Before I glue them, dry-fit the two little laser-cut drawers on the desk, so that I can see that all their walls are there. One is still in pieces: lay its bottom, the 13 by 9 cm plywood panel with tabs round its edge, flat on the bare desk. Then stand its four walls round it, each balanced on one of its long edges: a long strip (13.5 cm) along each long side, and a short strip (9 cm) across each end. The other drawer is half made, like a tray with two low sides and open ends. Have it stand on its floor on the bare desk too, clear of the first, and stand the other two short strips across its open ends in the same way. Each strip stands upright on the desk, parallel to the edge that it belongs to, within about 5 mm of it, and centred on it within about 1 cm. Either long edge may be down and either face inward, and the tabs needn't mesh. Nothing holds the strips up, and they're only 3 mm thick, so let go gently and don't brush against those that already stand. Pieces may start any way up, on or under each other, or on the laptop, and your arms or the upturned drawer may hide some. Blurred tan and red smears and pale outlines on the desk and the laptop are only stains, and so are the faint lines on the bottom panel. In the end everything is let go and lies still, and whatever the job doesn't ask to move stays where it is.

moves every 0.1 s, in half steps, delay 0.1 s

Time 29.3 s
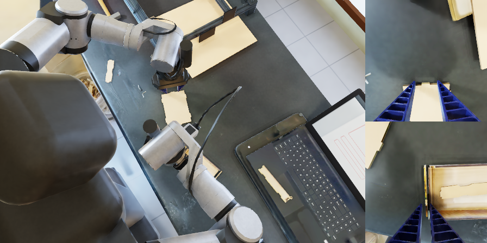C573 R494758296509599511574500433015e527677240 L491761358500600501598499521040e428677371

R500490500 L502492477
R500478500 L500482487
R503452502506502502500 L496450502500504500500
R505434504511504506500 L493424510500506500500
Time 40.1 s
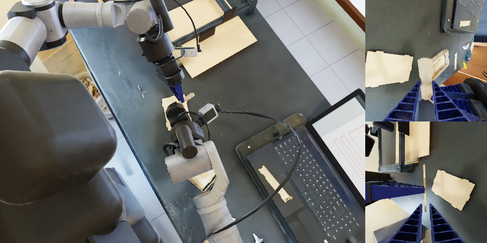C573 R495729332489567573541570442015e524683218 L500730337541571442541429443023e409677375

R502502504
R502498501502500501495
R502498501502500501495
R503500500500500500494
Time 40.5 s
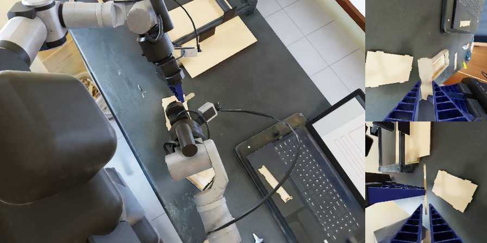C573 R495730333488567574541571443012e524683219 L500730337541571442541429443023e409677375

R503500500500500500495
R503500500500500500495
hold
hold
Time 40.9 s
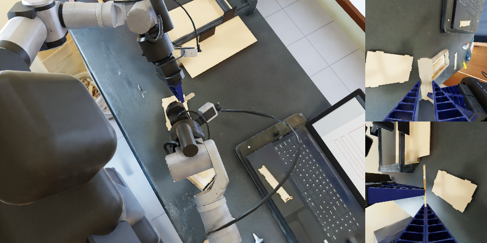C573 R495730333488567574541571443002e524683219 L500730337541571442541429443023e409677375

hold
hold
L500500500500500500518
L500500500500500500518
L500500500500500500512
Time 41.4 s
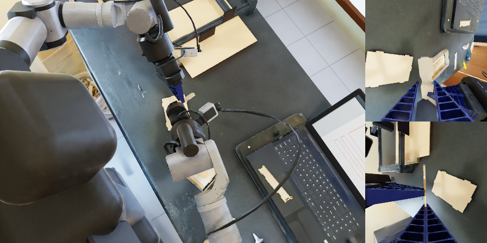C573 R495730333489567574541571442002e524683219 L500730337541571442541429443033e409677375

hold
hold
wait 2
L492488511
L484474521
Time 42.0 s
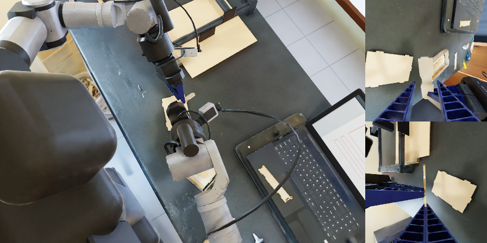C573 R495730333489567574541571442002e524683219 L500730337541570442541429443040e409676375

R498504496494504498500 L472470541504504495495
R496508492488506496500 L460474550504510491495
R494506495492504497500 L469486539503506492492
R494510488485508494500 L467494541503506492492
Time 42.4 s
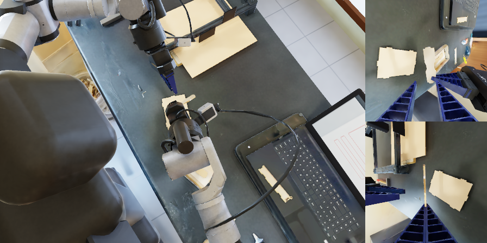C573 R495731332492570571541567438002e524683222 L494725344541570441536428440035e404673377

R494520478473514490500 L457496548504510491492
R491508488483508492500 L470498540504504495492
R492510487484508491500 L471500536502506494492
R494520478474514488500 L461500543504510491492
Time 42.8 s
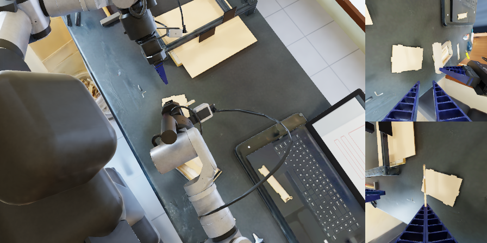C573 R495734329501579561539556427002e523684229 L487724351541569440527428436023e399671378

R488520479470514487500 L455504554504508491495
R494522478471516486500 L459502549504510491500
R495522476471516486500e477502570 L462504544503508492500
R494524478470516487500 L469502539503506492500
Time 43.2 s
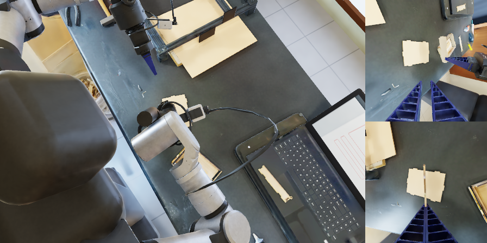C573 R493738324515589543535536413002e520685242 L479725359541567438517428432017e395670378

R497524480470518487500 L472502534504504495500
R496526479470516487500 L475500531504504495500
R498526483471516486500e481468573 L479500524501504496500e495506496
R500526487472514487500e487460568 L486502519501502498500e498508496
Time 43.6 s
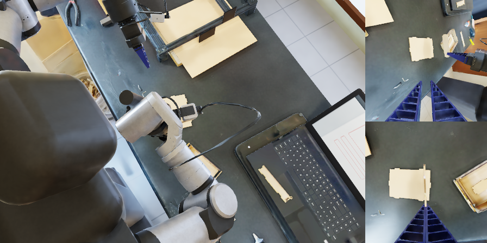C573 R492743320527594520526513404002e514684256 L473725365540567438510429430017e393669378

R508516493481510488500 L493500512501502498500
R504516495491506496500 L494500508
R501514496 L497500508500500497500
R500514497e513472512 L497498508
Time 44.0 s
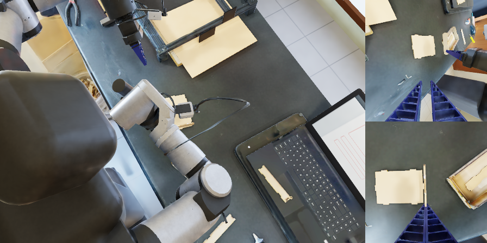C573 R492746319533594508521501402002e512679264 L471726367540567437508429430017e393670377

R500516497e515464516 L495500506501500498500
R508512499498500496500 L496500505
R502514497 L495498506
R498508499 L497498508
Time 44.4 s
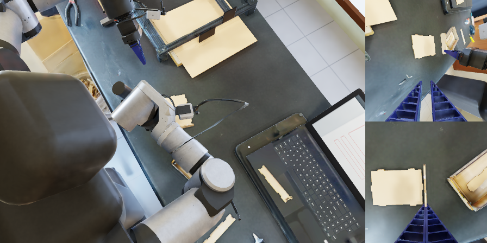C573 R492749319533594508521501402002e514675266 L471726368541566437507429430017e392670377

Re506476512 L498498506
Re508476513
R507500500
R502502497
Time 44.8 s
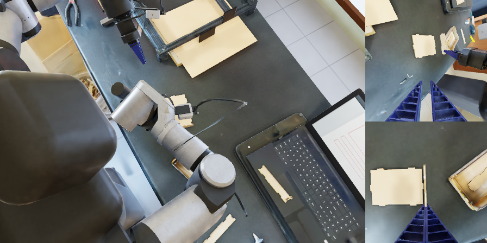C573 R492749319533594508521500402002e515673267 L470726369541566437507429430017e392670377

hold
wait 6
R500506503
R500510503
R502520504
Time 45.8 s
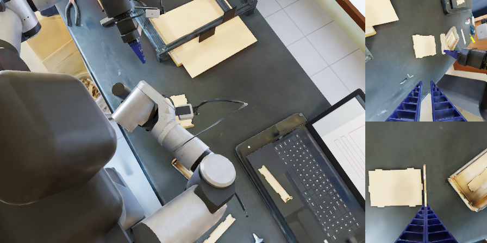C573 R492750319533594507520500402002e515673268 L470725369541567438507429430017e392669377

R500528503e499488512
R500532500e498486513
R506528502
R502524501
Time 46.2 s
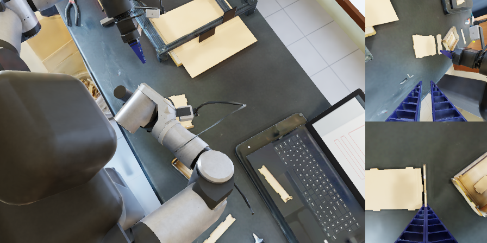C573 R493755319533594507521500402002e515671269 L470725369541567438507429430017e392669377

R497518500
R497510500
R498504499
R498504499500500500514
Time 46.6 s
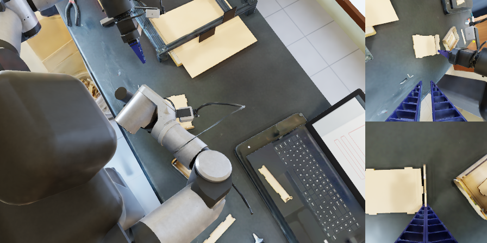C573 R493758320533594507520500402002e514672269 L470725369541567438507429430017e392669377

R498504499500500500514
R498502499500500500510
hold
hold
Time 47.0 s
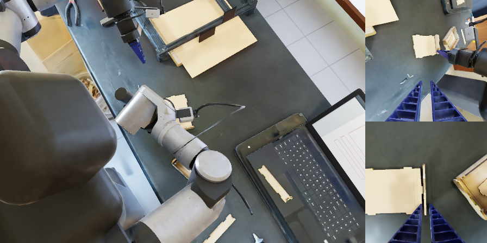C573 R493758319533594507520500402016e514672269 L470725369541567438507429430017e392669377

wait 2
R500490500 L509500484
R500480500 L520500470
R502458501502506501524e514468508 L533502452
R503444500500510503524e520458507 L540504440
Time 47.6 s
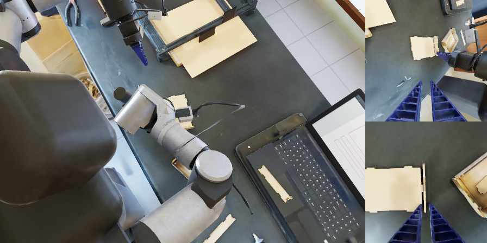C573 R492756319533594507519500402021e515671269 L473725366541567438508430430017e392670377

R506448502502508501514 L534502448
R513456490502518507500 L535500449
R517456473503530512500 L540502443
R514470481503520510500e530470480 L528500456
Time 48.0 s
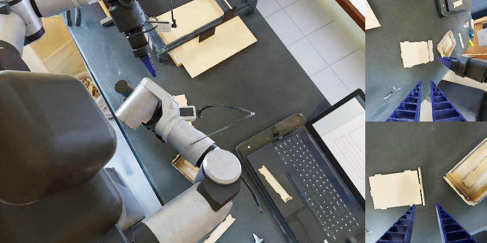C573 R494746317530595504508502400040e519665268 L481726355541567438509430430017e394672376

R516482472503520510500e533472472 L516500472
R528482459503530510500 L517500478
R534486448502534514500 L519500472
R529492447504534515500 L517500473
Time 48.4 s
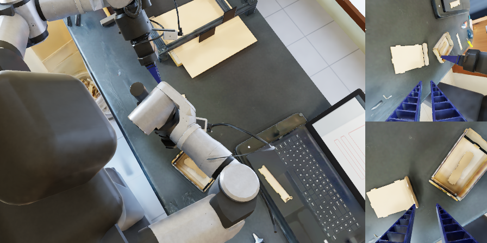C573 R498742310522597501488504401040e526662259 L484725349541567438508429430017e396674376

R531496448504536515500 L513502480
R528496446504534515500 L512500484
R531498445504534515500 L510500487
R529502447504534515500 L508500486
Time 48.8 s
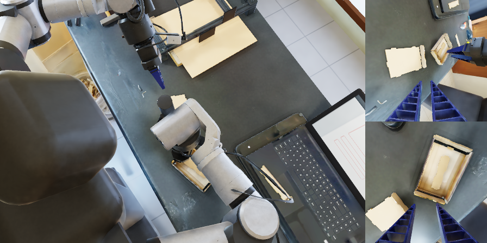C573 R505741299512599499463503407040e533662244 L487725346541567438508429430017e398675376

R518502469503520510500 L504502491
R513506475502518507500 L505502494
R515510474503520510500 L505502494
R518512469501520508500 L505500494
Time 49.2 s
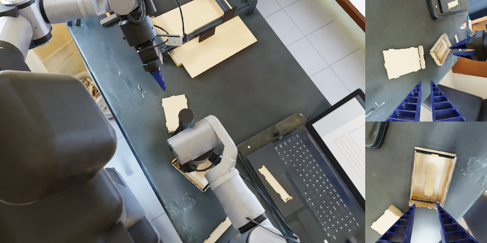C573 R509742292504600500447502415040e535662232 L487725345541567438508429430017e398675376

R512508481501512506500 L505500494
R503510492500506503500 L505500494
R501516498502504501500 L502502494
R502518497 L502502494
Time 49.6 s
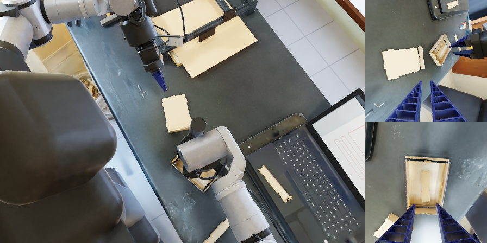C573 R511745289501600500441501420040e535662226 L488725345541567438508429430017e399675376

R501514496499502502500 L502502494
R501512498 L501502496
R500512500500502500500 L501500498
R501512498
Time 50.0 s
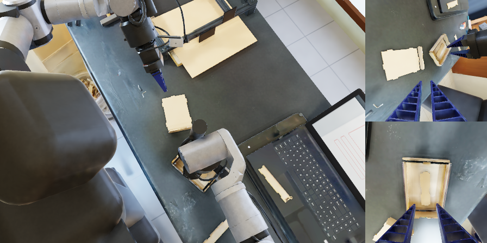C573 R511748288500600500439500421040e535664226 L488725344541567438508429430017e399675375

R501510498 L501500498
R501506498
hold
hold
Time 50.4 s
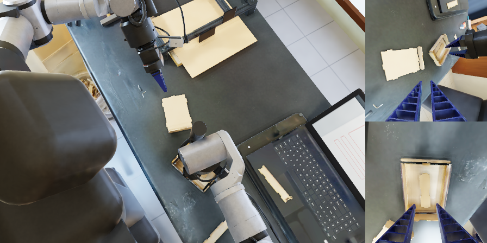C573 R511749288500600500439500421040e535665225 L488725344541567438508429430017e399675375

hold
R502508501500502500500
R502518501
R500528500
R501528498
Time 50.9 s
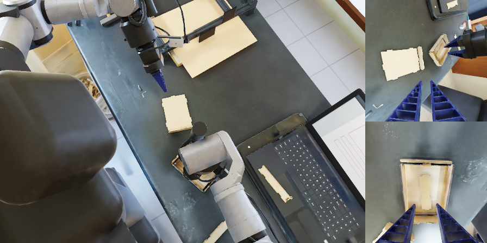C573 R511752288501600500438501421040e534666226 L488725344541567438508429430017e399675375

R501526498
R500518500
R500514500
R500512500
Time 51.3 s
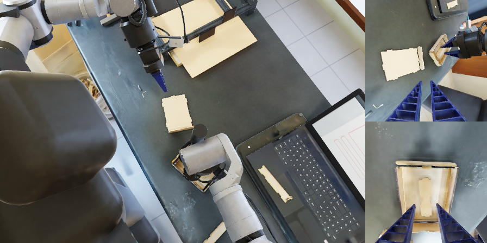C573 R511756288500600500438500422040e533668226 L488725344541567438508429430017e399675375

R500514500
R498514499
R498512499
R500512500
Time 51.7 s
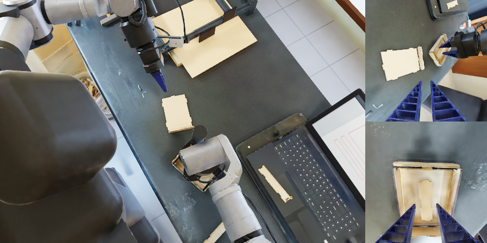C573 R511759288501600500438500422040e533669226 L488725344541567438508429430017e399675375

R500508500
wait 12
R500502500
R500500500
R500500500500500500495
R500502500500500500495
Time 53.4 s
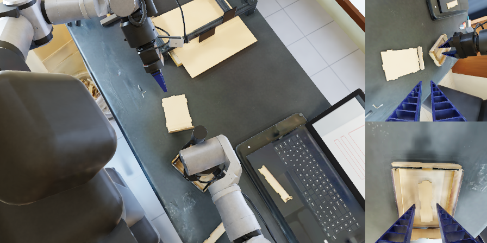C573 R511760288500600500438500422040e533670226 L488725344541567438508429430017e399675375

R500502500500500500492
R501502498500500500492
R501502498500500500492
R501502498500500500492
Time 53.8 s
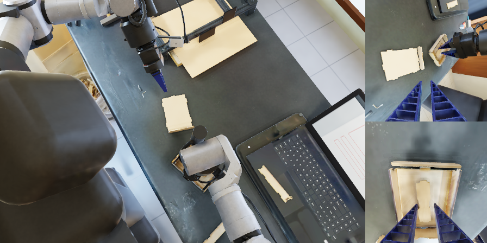C573 R511760288500600500438500421030e533670226 L488725344541567438508429430017e399675375

R501502498500500500492
R503502500500500500492
R501502498500500500492
R501502498500502500492
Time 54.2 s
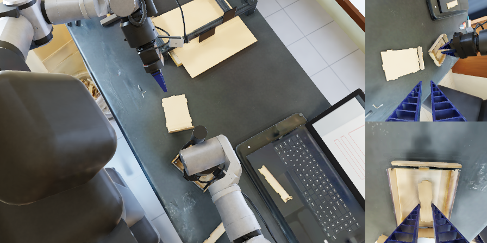C573 R511760288500600500438500421023e533670226 L488725344541567438508429430017e399675375

R501502498500502500495
R501502498500502500495
R501492498500500500506 L502500497
R501484498 L504500495
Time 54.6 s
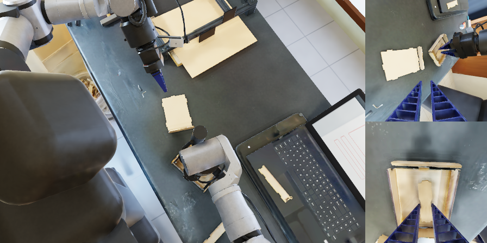C573 R511760288500600500438500422023e533669225 L488725344541567438508429430017e399676375

R500456503508492499500 L504500495
R503434510518484493500 L504502495
R496432529526476492500 L504502495
R489440549528474493500 L504500495
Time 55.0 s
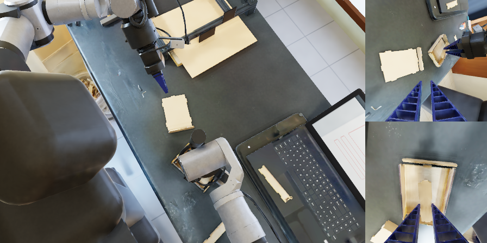C573 R511751289502600508444508417023e534665222 L489726343541567438508429430017e399676375

R493464532516484495500
R493474540518484493500 L502500497
R488474556523478492500 L502502497
R489480542517484498500e497512500
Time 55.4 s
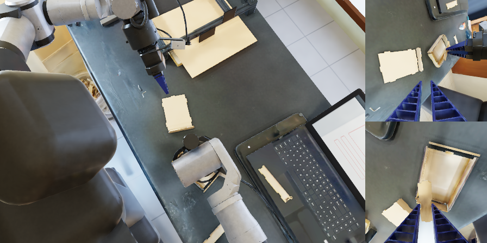C573 R509744298505597524457523413023e535663220 L490726342541567438508429430017e400676375

R489482544518484496500e494516501 L502500497
R487482558523480492500 L502500497
R486484542516484495500
R486486542515484496500 L502500497
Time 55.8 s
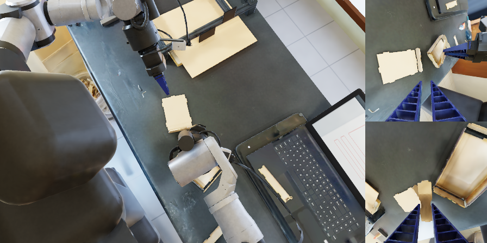C573 R507740308505593538470537412023e534665221 L490726342541567438508429430017e400676375

R485480561524478495500 L502500497
R491486543518486496500
R493488540516486495500 L501500498
R485484556522478494500 L504500498
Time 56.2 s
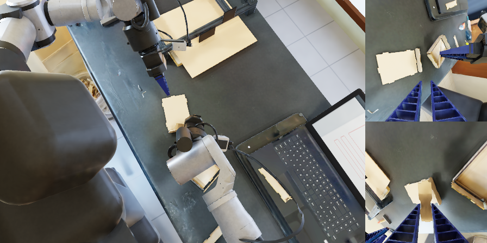C573 R505737318502587550482549415023e534666222 L490726341541567438508429430017e401676375

R489488542515484496500 L502500497
R493490532512488497500 L501502498
R493486540516486495500 L501502498
R492486541516486495500e492518507
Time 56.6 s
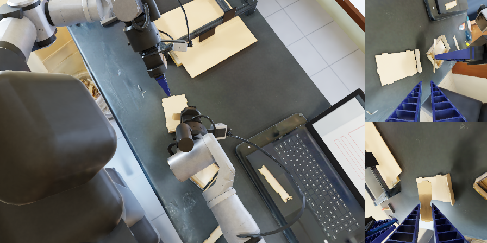C573 R503734327498580560494560420023e533668224 L491726341541567438507429430017e401677375

R494492528510490497500e494516505 L501500498
R496492522508494499500
R497492520507494498500
R496494519507494498500 L501500498
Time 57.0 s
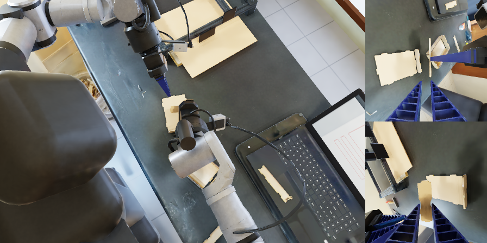C573 R501732332496575566501566425023e532670225 L491726340541567438507429430017e401677375

R496494515507494498500
R498496513506496499500
R499498512504496498500
R497498510504496498500
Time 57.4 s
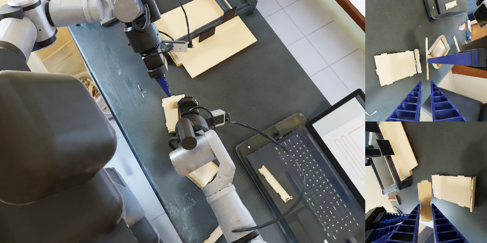C573 R501731335494572569505569428023e532671226 L491726340541567438507429430017e401677375

R498496513504496498500 L501500498
R498496509
R499496504
hold
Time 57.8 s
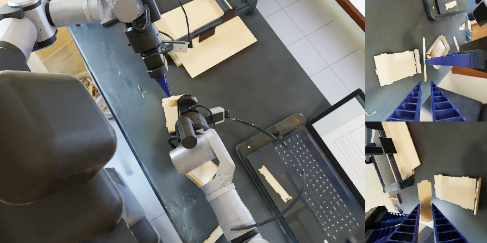C573 R500731337494571570507571429023e532671226 L491726340541567438508429430017e401677375

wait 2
L509514492500500497500
L517528480
L514530478
L512522481
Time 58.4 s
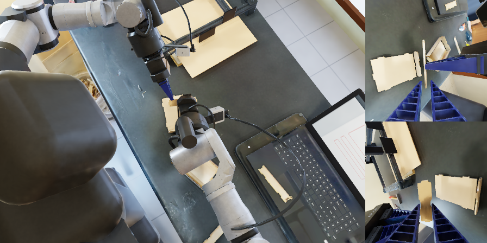C573 R500731337494571570507571430023e532671226 L493729337542566437506429430017e402679374

L507512490
L501504498
L500502503500498500495
L499502502500498500495
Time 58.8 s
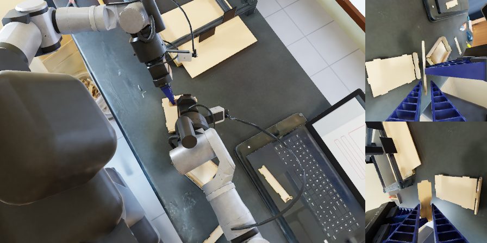C573 R500731337493571570507571430023e532671227 L495731335542566437506429430016e404680373

L499500502500500500494
L498500503500500500495
L499500504500500500495
L500500503500500500495
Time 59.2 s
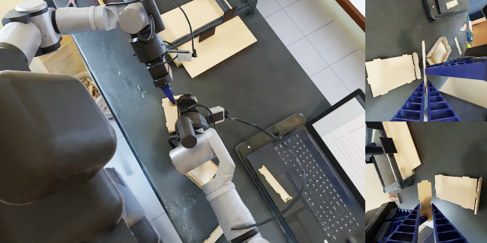C573 R500731337493571570507571430023e532671227 L495731335542566437506429430006e404680373

hold
hold
hold
hold
R500500500500500500518
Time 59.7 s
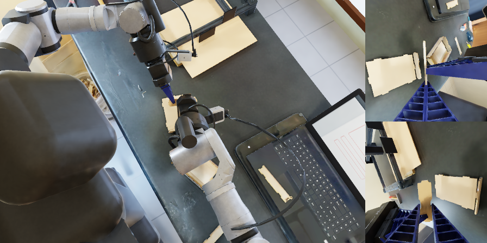C573 R500731337493571570507571430023e532671227 L495731336542566437507429430002e404680373

R501502498500500500518
R501502498500500500511
L500500500500500500506
hold
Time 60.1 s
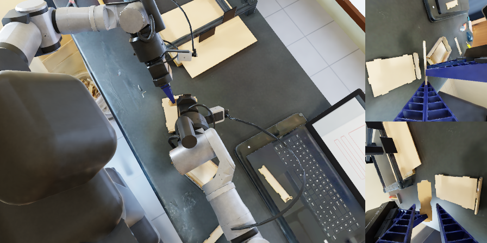C573 R500731337493571570507571430040e532670226 L495731336542566437506429430002e404680373

hold
R502486484
R504470468
R508472449494494498500 L498504503504498501500
R512484437489488494500 L494506508509498502500
R517488433488488493500 L493506510512500501500
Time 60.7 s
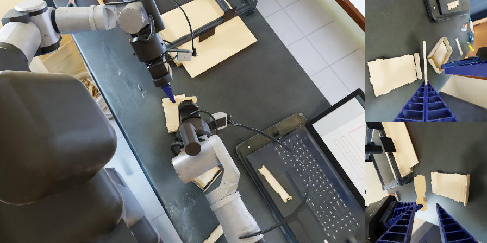C573 R501727329492573568509568428040e534665220 L495731337542567439507431428002e403680373

R516496432488488493500 L492510511516500502500
R520504433486486492500 L490512513519498504500
R520510433486486492500 L489512514519498504500
R514504461494492495500e496488475 L492506507512500501500
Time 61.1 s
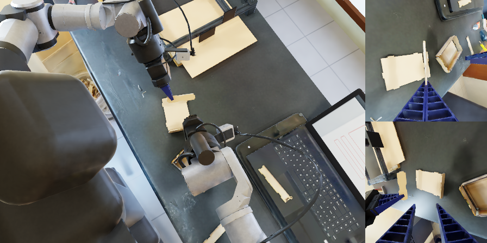C573 R505727315490580559520560422040e536655213 L493733340541575448510440421002e402678374

R511506458492492497500e496492475 L492508507512500501500
R516510442486490495500 L490512513518498503500
R523514430484488491500 L489514514519498504500
R513508460492492494500 L494506505512500501500
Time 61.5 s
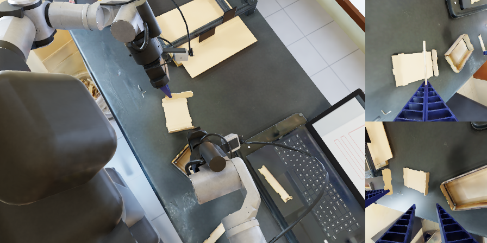C573 R509729304489585552528553420040e535651207 L492735343541581457512449415002e401676376

R511508458491492496500 L494506505512500501500
R516510442488488496500 L490510513516498502500
R523512430485488494500 L489512514519500504500
R515508459491494496500 L492508507510500503500
